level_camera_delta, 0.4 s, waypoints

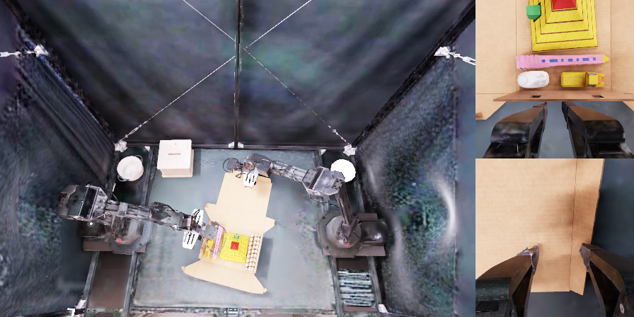R 92 1219 468, 0 100 0, 23 0 97, 42. L -125 1163 204, 33 94 -6, -25 3 -97, 16. Camera 1250, 2 90 43, 100 -2 0

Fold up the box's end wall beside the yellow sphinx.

R500500500500500500499 L503507490497500502501
